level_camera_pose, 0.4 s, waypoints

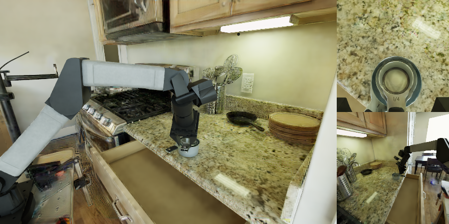R 49 295 499, 13 82 56, 97 1 -25, 36. Camera 361, -1 33 94, 100 3 0
R512574375513582556597501475036

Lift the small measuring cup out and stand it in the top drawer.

R512574375513582556597501475038
